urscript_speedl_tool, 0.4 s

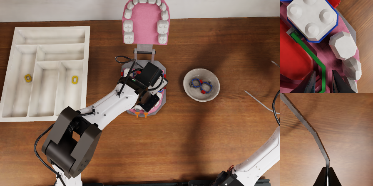R 614 779 330, 3 100 3, 99 -4 16, 3. L 39 842 305, 22 95 22, 71 0 -71, 21. Camera 906, 1 93 36, 100 -1 0

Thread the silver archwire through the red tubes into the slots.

speedl(in_tool([0.002, -0.002, 0.000, 0.00, 0.00, 0.00]), a=5) # right
rq_move(255) # right
speedl(in_tool([-0.001, 0.000, -0.001, 0.00, 0.00, 0.00]), a=5) # left
rq_move(196) # left
